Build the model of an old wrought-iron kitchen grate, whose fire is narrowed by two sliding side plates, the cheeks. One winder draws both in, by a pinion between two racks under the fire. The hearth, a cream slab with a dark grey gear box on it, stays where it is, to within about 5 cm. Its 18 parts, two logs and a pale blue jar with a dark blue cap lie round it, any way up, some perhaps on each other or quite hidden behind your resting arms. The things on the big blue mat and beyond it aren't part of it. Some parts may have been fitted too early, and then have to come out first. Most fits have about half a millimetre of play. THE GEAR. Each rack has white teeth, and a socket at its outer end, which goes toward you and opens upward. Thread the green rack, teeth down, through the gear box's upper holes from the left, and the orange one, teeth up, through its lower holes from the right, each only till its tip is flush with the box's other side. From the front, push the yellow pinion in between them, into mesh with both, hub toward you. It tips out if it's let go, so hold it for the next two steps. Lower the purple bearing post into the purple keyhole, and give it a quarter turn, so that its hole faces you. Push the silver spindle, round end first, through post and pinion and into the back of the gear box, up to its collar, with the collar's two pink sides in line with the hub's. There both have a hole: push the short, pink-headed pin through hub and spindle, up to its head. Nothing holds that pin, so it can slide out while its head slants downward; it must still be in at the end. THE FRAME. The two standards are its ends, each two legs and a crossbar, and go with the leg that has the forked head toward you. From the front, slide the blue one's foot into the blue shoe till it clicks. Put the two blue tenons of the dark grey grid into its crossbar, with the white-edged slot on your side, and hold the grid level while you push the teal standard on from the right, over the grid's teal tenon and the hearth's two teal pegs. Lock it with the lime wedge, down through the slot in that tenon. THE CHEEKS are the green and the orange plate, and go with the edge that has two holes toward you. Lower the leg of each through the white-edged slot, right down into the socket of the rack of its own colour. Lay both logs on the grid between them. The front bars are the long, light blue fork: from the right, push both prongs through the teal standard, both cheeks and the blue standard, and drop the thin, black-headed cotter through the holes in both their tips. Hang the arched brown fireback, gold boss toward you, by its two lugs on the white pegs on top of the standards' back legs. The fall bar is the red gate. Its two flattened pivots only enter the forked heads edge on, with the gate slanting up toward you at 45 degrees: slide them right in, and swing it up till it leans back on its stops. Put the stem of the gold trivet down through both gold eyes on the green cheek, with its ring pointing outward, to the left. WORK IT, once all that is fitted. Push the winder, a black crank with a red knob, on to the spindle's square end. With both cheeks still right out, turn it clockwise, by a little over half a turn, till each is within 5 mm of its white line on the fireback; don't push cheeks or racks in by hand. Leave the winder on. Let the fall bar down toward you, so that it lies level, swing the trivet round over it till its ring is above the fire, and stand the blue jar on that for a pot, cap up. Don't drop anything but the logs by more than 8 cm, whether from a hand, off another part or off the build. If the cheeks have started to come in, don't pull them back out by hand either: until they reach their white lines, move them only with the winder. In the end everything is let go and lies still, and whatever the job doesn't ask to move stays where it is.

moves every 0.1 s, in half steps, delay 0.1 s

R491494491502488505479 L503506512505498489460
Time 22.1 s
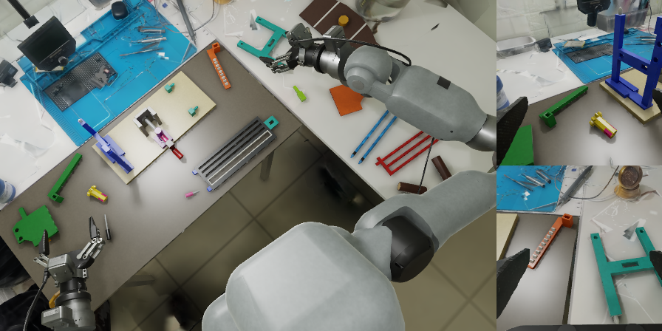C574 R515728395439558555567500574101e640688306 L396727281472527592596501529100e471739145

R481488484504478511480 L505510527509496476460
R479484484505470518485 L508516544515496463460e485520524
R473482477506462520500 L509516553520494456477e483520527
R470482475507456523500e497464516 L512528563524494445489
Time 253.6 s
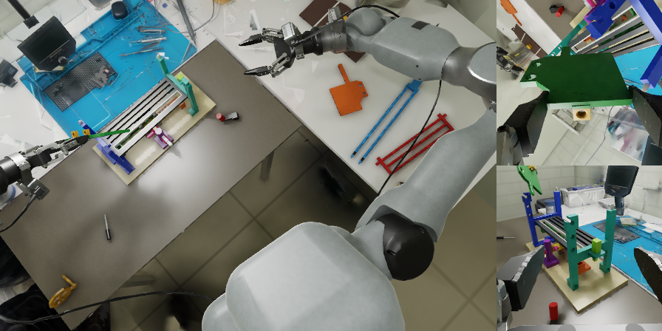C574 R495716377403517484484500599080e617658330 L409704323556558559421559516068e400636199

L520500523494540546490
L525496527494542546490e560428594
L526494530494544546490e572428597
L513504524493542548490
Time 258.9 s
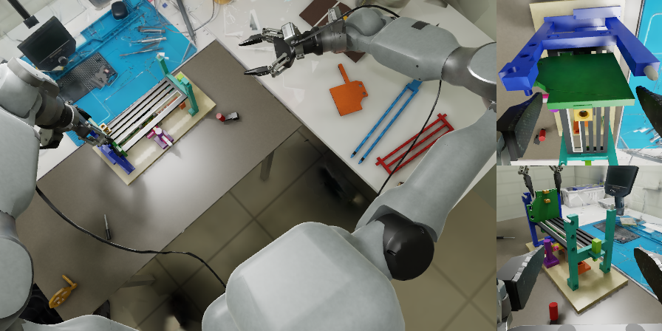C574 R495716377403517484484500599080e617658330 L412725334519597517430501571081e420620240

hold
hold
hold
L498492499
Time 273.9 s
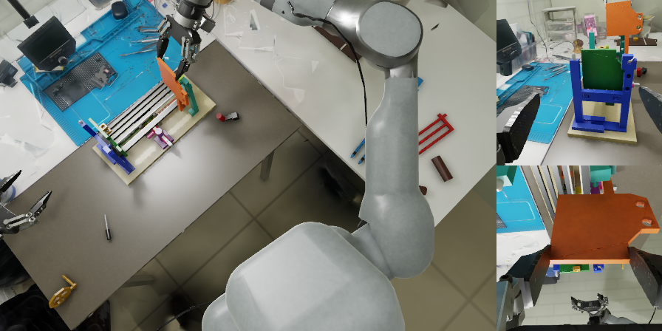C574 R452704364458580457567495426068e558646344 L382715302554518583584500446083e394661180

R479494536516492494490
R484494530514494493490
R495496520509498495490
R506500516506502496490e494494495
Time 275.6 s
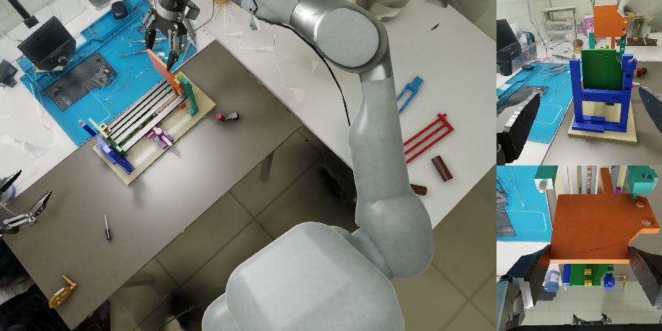C574 R447706370464586463571500430068e545640340 L382715302554518583584500446083e394661180

R502512501e495492496
R503516504
R502512501
R501512498
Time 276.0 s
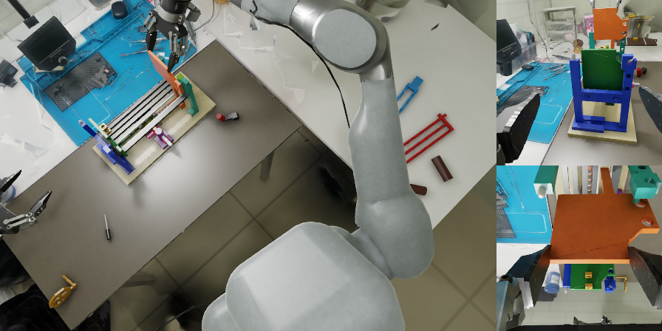C574 R447708370464586463571500430068e544639339 L382715302554518583584500446083e394661180

R502516501
R504516502
R504516502
R504516502
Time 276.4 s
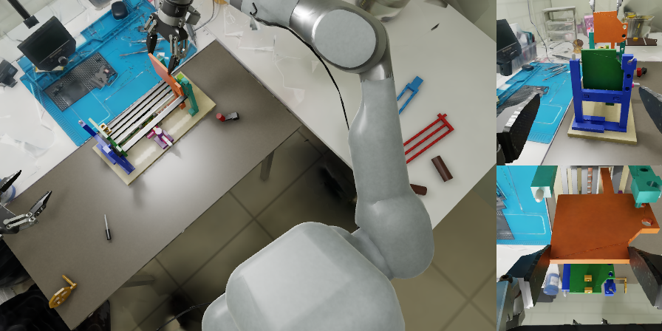C574 R446710369464586463571500430068e545640340 L382715302554518583584500446083e394661180

R504518502
R503518504e495498497
R503518504e495496497
R504514502
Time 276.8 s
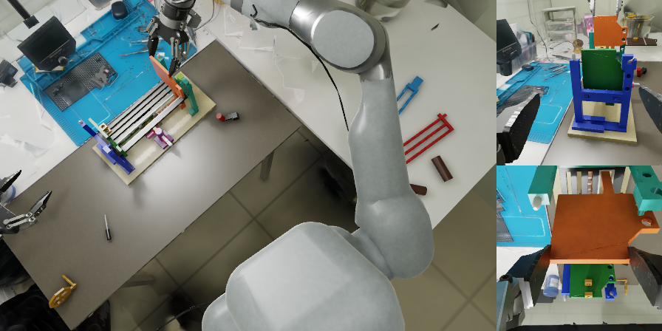C574 R447713370464585463571500430068e545640340 L382715302554518583584500446083e394661180

R502512501
R502512501
R502514501
R504514502
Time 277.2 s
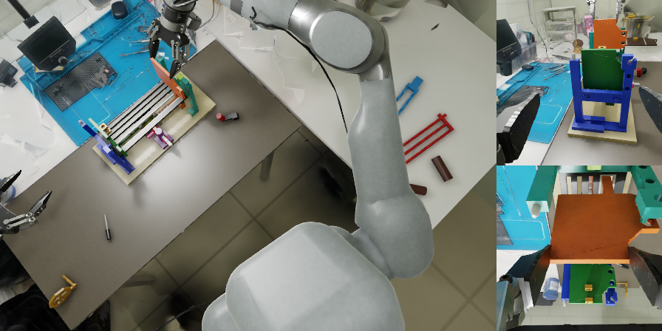C574 R446715370464586463571500430068e544640340 L382715302554518583584500446083e394661180

R504512502
R503510504
R504510502
R502516501
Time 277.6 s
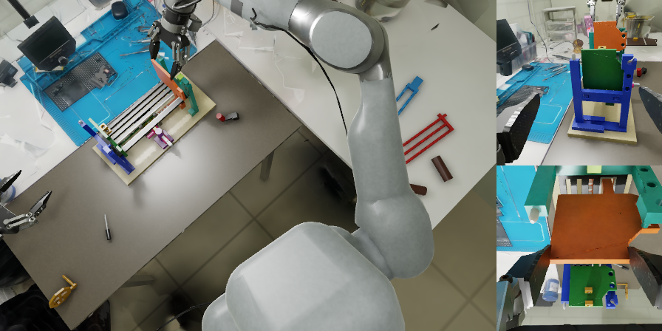C574 R447717370464586463571500430068e544641340 L382715302554518583584500446083e394661180

R502520501
R503518499
R502516501
R504516502
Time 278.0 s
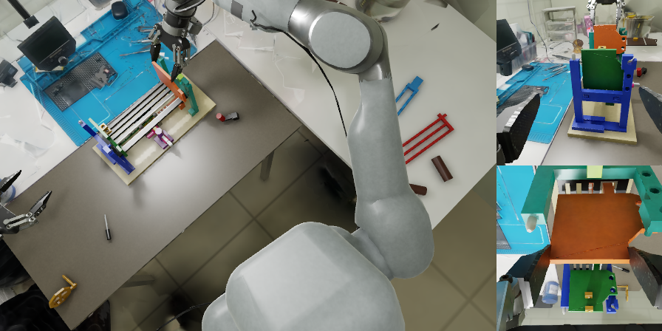C574 R446719369464586463571500430068e544642340 L382715302554518583584500446083e394661180

R504514502
R504510502
R504508502
R504508502e495496497
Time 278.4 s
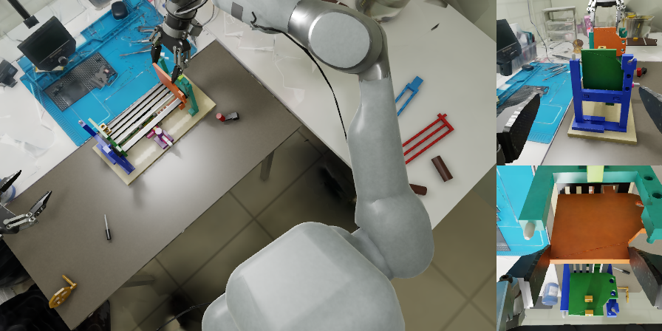C574 R446721369464586463571500430068e544642341 L382715302554518583584500446083e394661180

R504508502e493496497
R501504503
hold
hold
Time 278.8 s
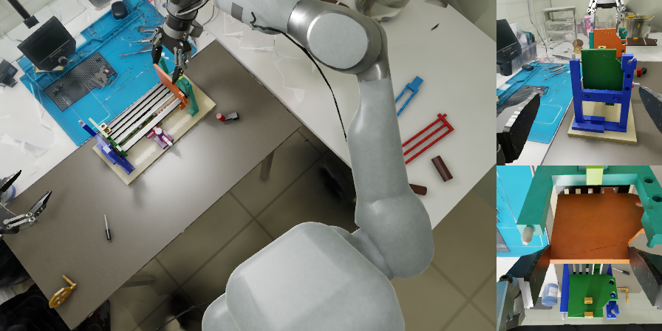C574 R447722369464586463571500430068e544642340 L382715302554518583584500446083e394661180

R501504503
R501504503
R502502501
hold
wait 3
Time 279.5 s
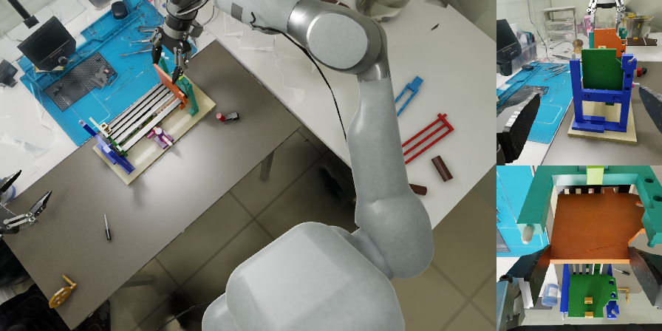C574 R447722369464586463571500430068e544642340 L382715302554518583584500446083e394661180

hold
R502502501500500500514
R502502501500500500508
R502502501500500500506
hold
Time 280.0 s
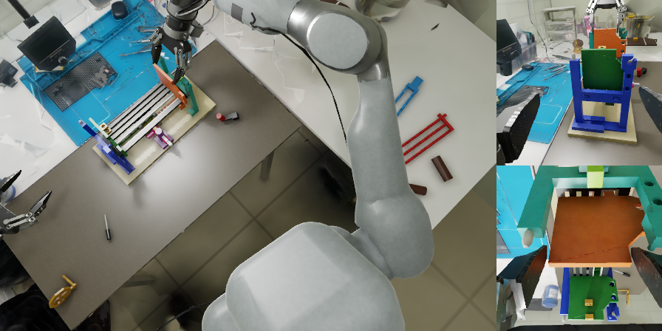C574 R447722370464586463571500430076e544642340 L382715302554518583584500446083e394661180

hold
hold
R504490502
R506484505
R507470512
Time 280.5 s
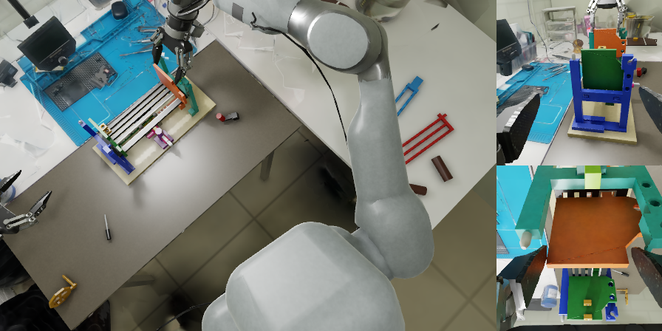C574 R448722370465586463572499430076e544641340 L382715302554518583584500446083e394661180

R509460518
R510456520
R510458520
R505472513
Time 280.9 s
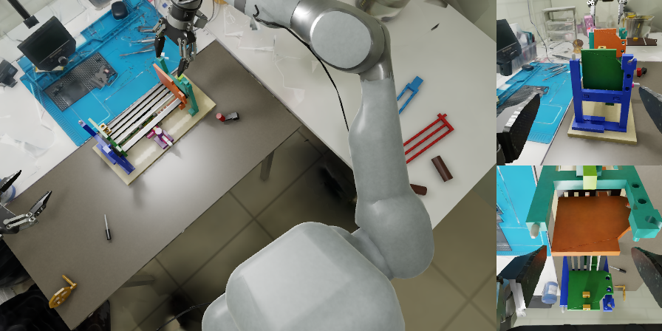C574 R450716372465586463572499430076e545640340 L382715302554518583584500446083e394661180

R499486506
R497494501
R497494501
R497494501
R498494499
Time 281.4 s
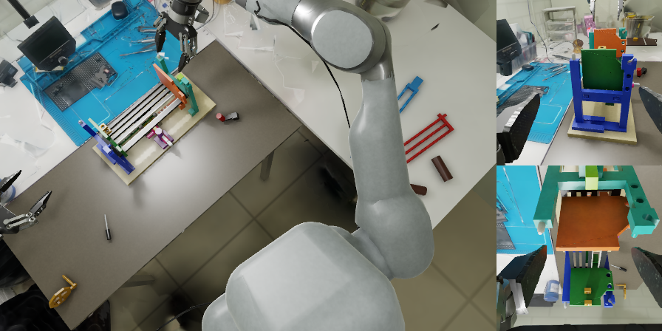C574 R451714374464586463571499430076e545640340 L382715302554518583584500446083e394661180

hold
hold
hold
hold
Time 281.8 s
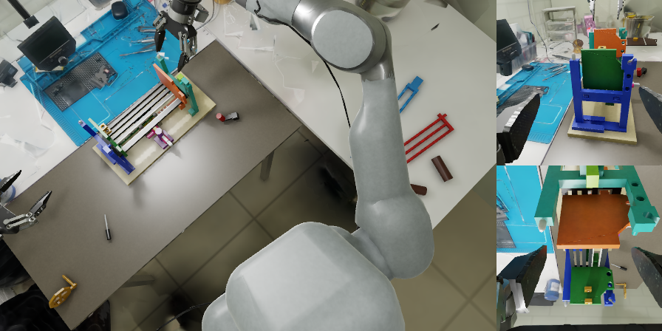C574 R451713374464586463571500430076e548639340 L382715302554518583584500446083e394661180

R517496488494508508495
R533490476489516519495
R560486462480526528500
R569484442471530533500
R589482427466536539500
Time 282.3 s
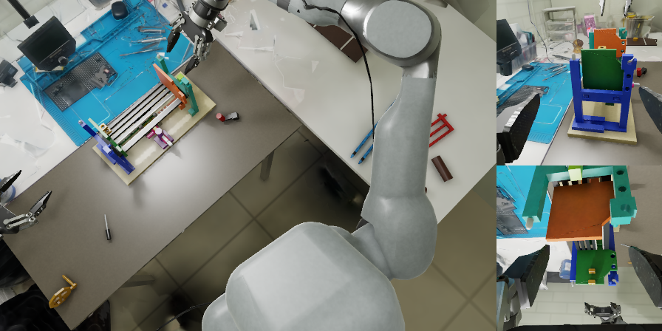C574 R458710370444574463559503419072e571639340 L382715302554518583584500446083e394661180

R597480419465540546500
R607486417461542546500
R605492417459542545500
R607500426457542544500
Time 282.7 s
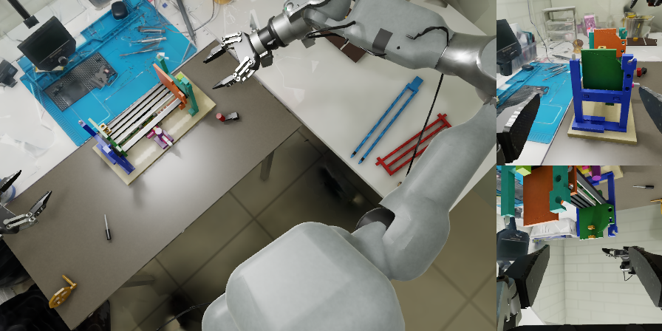C574 R479705359413541472529495404071e616657327 L382715302554518583584500446083e394661180

R609506432453542544500
R612514444451542543500
R613518451450540541500e562634282
R616524464448542540500e535568282
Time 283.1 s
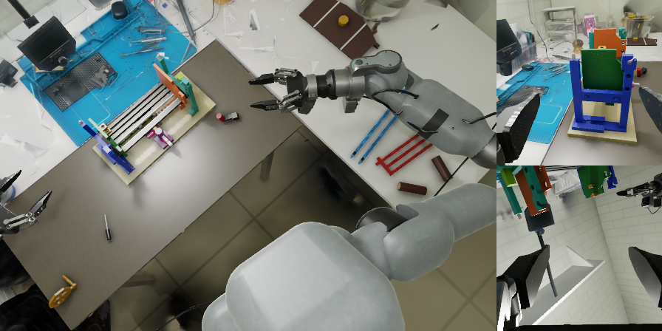C574 R503707349400504495503467406071e644694290 L382715302554518583584500446083e394661180

R623532469447542537500
R624540472446540536500
R621542477444538536500
R622546480443538533500e479450356
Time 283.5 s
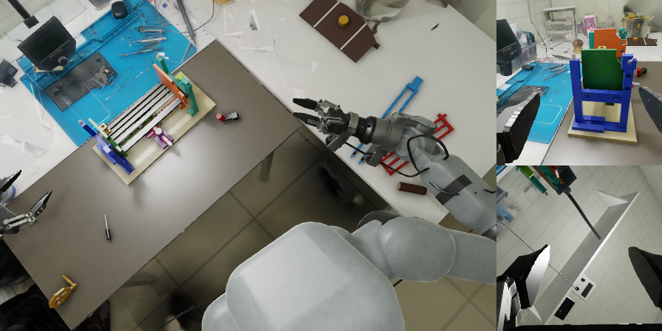C574 R530712344406480529492433426071e646702248 L382715302554518583584500446083e394661180

R622548480445536534500e477432379
R620556479443534533500
R622562484443536533500
R624560485443536533500
